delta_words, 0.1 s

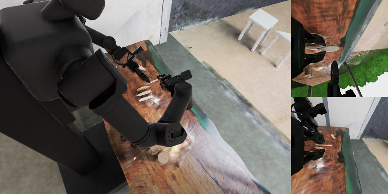R 92 816 680, -20 72 67, 39 68 -62, 27. L 19 863 713, 69 63 -36, 27 -69 -67, 25. Camera 960, 0 83 56, 100 0 0

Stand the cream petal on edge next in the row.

R left 4 down 5 away 6 tipaway 0 close 1 L right 11 up 3 near 1 tipnear 1 ccw 2 close 7
